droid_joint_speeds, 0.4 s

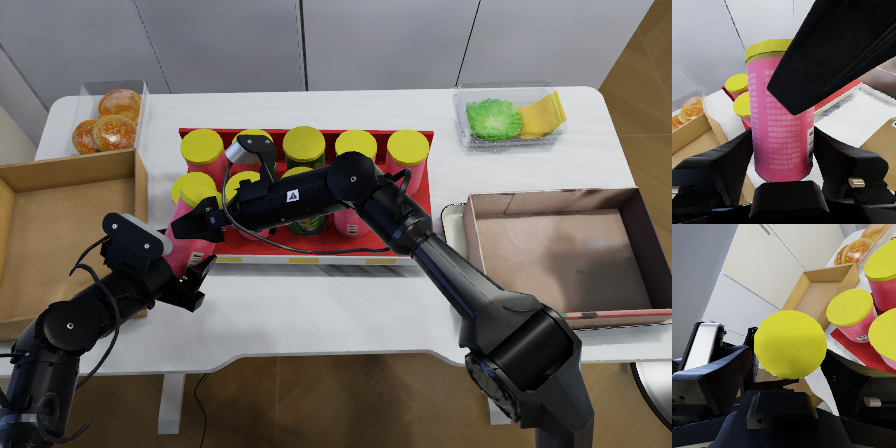R joints 39 117 -110 64 55 -22, 322 181 252, -2 91 -42, 58 -33 -74, 89. L joints 5 58 -43 -47 37 64, 299 212 211, 74 -34 -58, -49 -87 -11, 68. Camera -7 1 846, 48 1 -88, 1 -100 0

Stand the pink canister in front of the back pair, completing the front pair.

[0.03, 0.05, -0.05, 0.01, -0.02, 0.00, 0.25, 0.00, 0.00, 0.00, 0.00, 0.00, 0.00, 0.37]
